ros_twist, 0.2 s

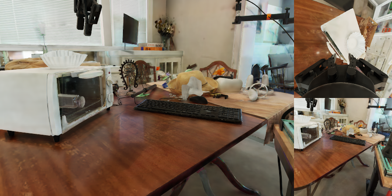R 722 129 339, 39 -16 -91, 84 -34 42, 45. Camera 275 624 258, 41 -88 -23, -91 -42 0

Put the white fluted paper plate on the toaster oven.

finished: true
